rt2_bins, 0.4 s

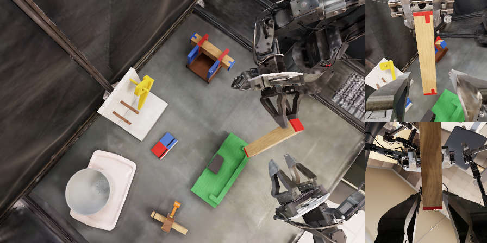R -25 -183 259, -75 65 -13, -51 -69 -51, 28. L -76 -115 213, 85 -51 -15, -50 -67 -55, 57. Camera 97 35 766, 12 -14 -98, -77 -64 0

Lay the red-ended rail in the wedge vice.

0 128 128 128 127 128 127 255 128 128 128 128 128 128 28
